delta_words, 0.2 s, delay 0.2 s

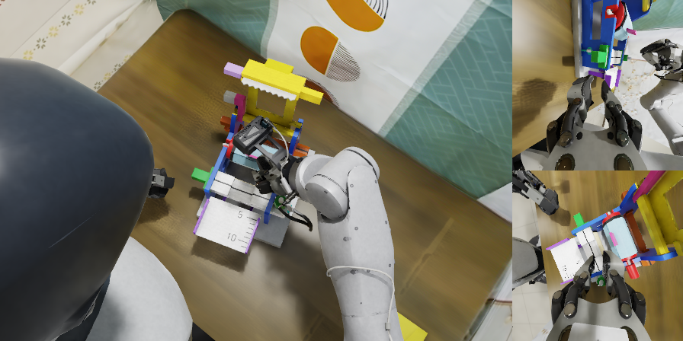R 6 929 327, -53 77 34, 68 15 72, 13. L -184 984 322, 86 51 4, 51 -86 -10, 13. Camera 1105, 0 94 33, 100 0 0

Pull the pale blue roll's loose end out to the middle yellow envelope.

R right 1 down 1 away 18 tipaway 6 ccw 8 tipright 8 close 1 L right 0 close 1
